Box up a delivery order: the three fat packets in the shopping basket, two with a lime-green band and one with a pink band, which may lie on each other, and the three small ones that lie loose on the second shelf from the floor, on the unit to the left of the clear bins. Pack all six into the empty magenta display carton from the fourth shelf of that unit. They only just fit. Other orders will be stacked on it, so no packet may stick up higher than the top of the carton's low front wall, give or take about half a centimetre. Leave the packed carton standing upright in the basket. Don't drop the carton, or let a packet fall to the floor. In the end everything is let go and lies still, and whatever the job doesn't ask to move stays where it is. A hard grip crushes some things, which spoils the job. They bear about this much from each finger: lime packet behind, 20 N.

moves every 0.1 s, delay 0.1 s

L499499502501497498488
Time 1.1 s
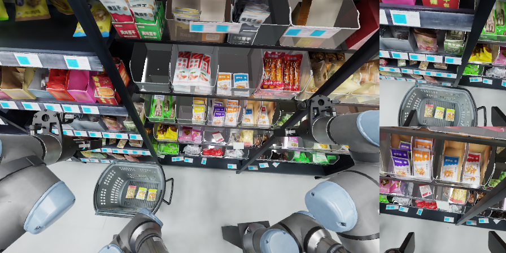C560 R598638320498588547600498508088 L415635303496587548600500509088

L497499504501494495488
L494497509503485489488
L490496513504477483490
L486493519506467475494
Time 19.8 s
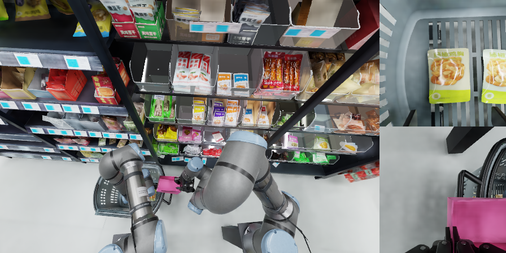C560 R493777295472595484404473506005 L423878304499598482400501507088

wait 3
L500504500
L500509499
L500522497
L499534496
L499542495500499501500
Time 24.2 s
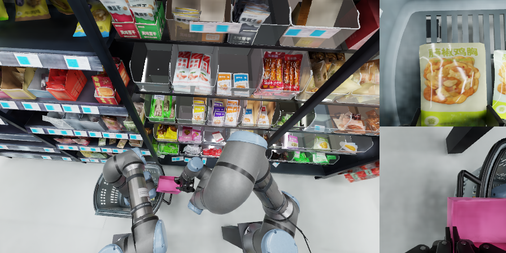C560 R493777295472595484404473506005 L423889302499598482400500506075

L501502499
hold
hold
hold
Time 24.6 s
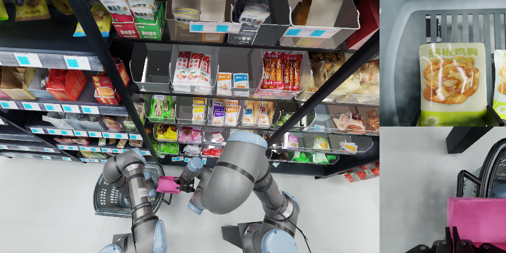C560 R493777295472595484404473506005 L423890302499598482400500506075

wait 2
L499492500
L499485500
L496464501
L494445502
L491423502
L490406502
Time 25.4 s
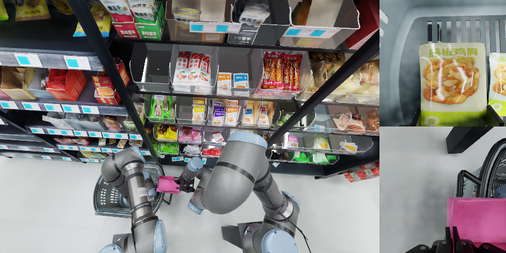C560 R493777295472595484404473506005 L423881302499598481400500506075

L490395502502503497500
L491388502504506495500
L493385502507514491500
L496383501510520487500
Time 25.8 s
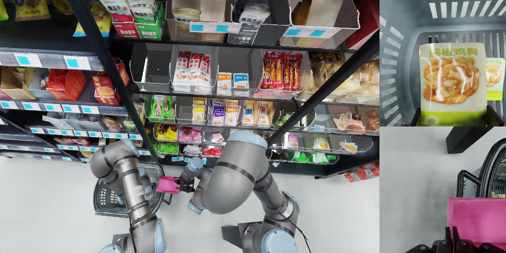C560 R493777295472595484404473506005 L420856302501599483400502509075

L498382501513525484500
L500382501515529482500
L501382501517531481500
L502382501517532480500
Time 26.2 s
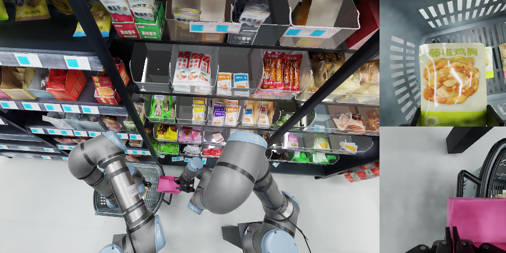C560 R493777295472595484404473506005 L420828303512599492406514531075

L502382500518533480500
L502382500518533480500
L502382500518533480500
L503382499518533480500
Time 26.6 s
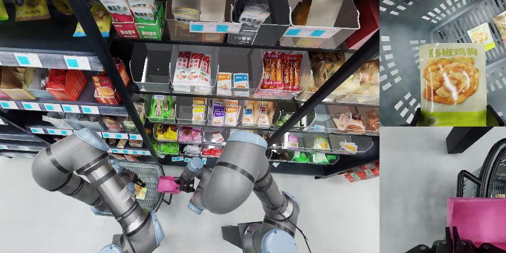C560 R493777295472595484404473506005 L420799303528596501421522557075

L505382499518533479500
L507382498518534479500
L520384496519536478500
L531387495520537477500
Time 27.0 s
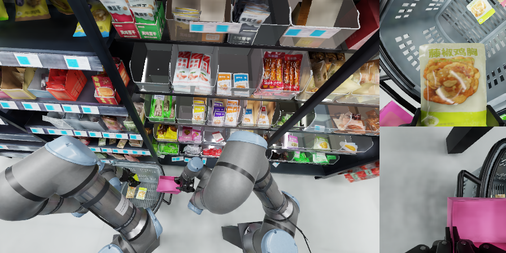C560 R493777295472595484404473506005 L422771303545589504445524580075

L553404492520538477500
L572420489520537476500
L590446486519534478500
L602467485517531480500
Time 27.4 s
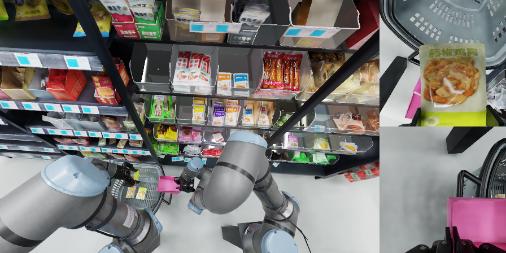C560 R493777295472595484404473506005 L435749301562578500478518596075

L602484484515527483500
L600494484512524485500
L581498487510518489500
L563500489507514491500
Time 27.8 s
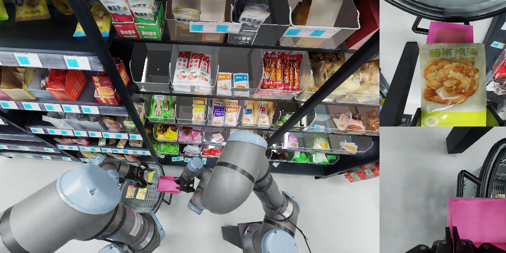C560 R493777295472595484404473506005 L459745298572569494501507600075

L541501493505509494500
L524500495503505497500
L513500497502503498500
L506500499
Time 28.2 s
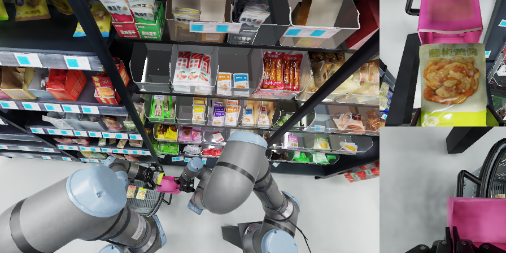C560 R493777295472595484404473506005 L469746296575566491509503600075

L503500500
hold
hold
hold
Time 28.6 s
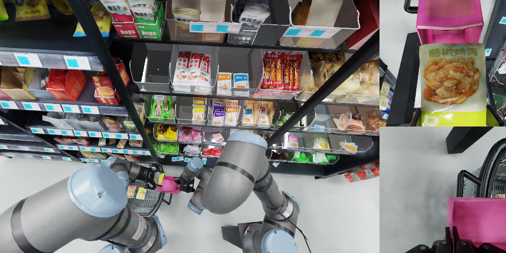C560 R493777295472595484404473506005 L470746296575566491510502600075

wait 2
L505502499
L511504498500499501500
L519507496501499501500
L526509495
L522515496
L516520496501499501500
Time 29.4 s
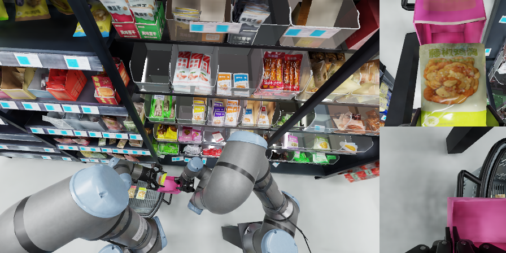C560 R493777295472595484404473506005 L474747296574566492509501600075

L506528498
L499535499
L493539500
L490543500
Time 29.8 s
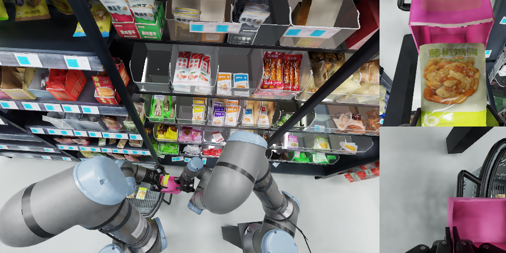C560 R493777295472595484404473506005 L476754295574567493508501600075

L489539500
L490535500
L492525501
L494516501
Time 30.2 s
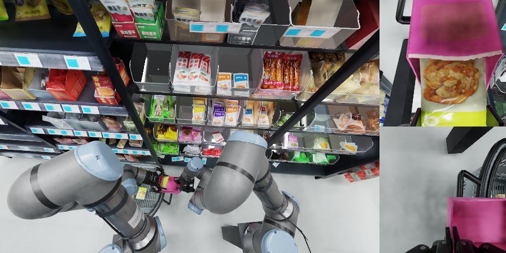C560 R493777295472595484404473506005 L474763295574567493508501600075

L496509501500500500513
L498505501500500500513
L498502500500500500513
L499501500500500500513
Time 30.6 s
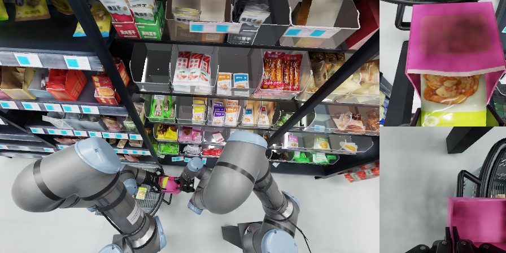C560 R493777295472595484404473506005 L473765295574567493508501600082

L499500500500500500506
hold
hold
hold
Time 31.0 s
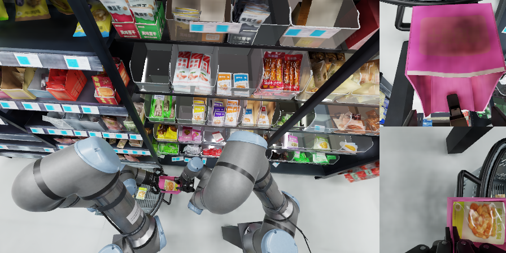C560 R493777295472595484404473506005 L473766295574567493508501600088

hold
hold
hold
hold
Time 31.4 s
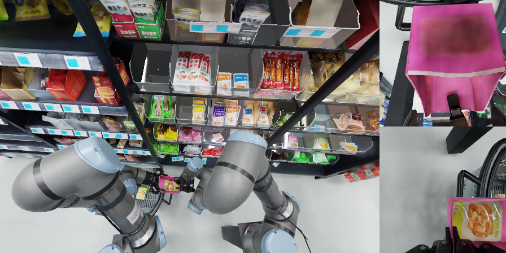C560 R493777295472595484404473506005 L473766295574567493508501600088

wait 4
L496495501
L493489501
R500499500 L481477503502502502488
R500500500 L470467506504503503488
R500500500 L455469511510509507488
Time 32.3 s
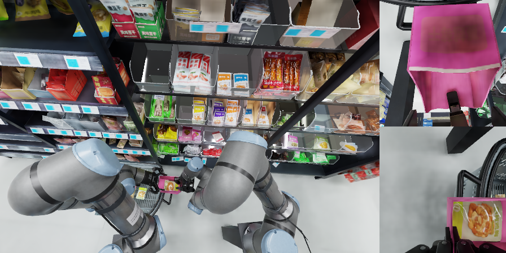C560 R493777295472595484404473506005 L470762296574567493509500600088

R500500500 L443475516516514511490
L427484523524522517495
L414492529531528522500
R494499501500500498496 L404497535536533526500
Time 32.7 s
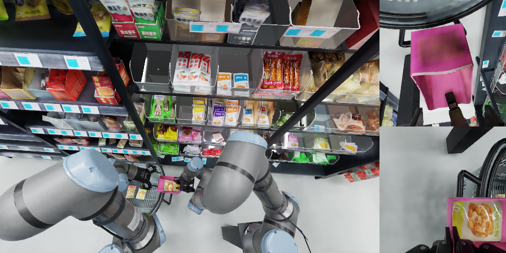C560 R493777295472595484404473506005 L456756300566575495523487597075

R488498501500500496496 L397501539540535529500
R478497502500500492496 L394506544541537530500
R469496503500500489496 L393511548541537531500
R468496503500500488496 L396517552541537531500
